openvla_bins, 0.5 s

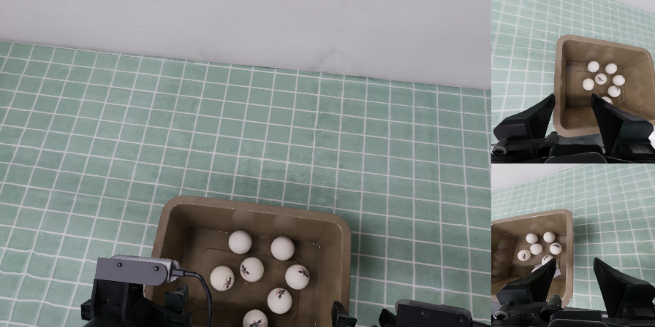R 164 211 587, -7 -24 97, 97 19 12, 63. L -120 181 596, 26 -12 96, 97 3 -26, 63. Camera 753, -1 -38 -93

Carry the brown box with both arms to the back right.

126 127 129 128 128 128 162 116 126 134 134 128 127 162
